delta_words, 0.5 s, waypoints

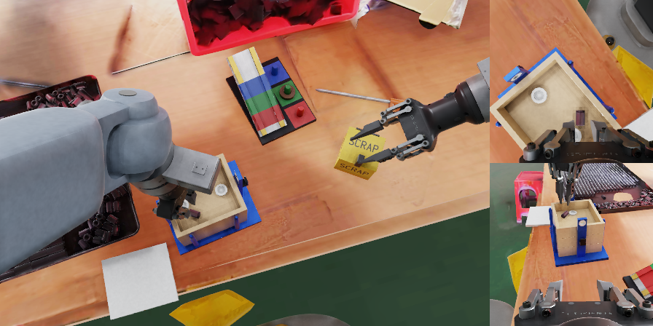R 202 670 278, -80 58 -18, -22 1 98, 42. L -97 712 182, 11 99 -3, -29 0 -96, 21. Camera 837, 0 94 35, 100 0 0

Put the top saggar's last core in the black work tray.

R left 1 up 2 tipaway 0 L right 2 down 29 away 1 cw 1 tipleft 1 open 1
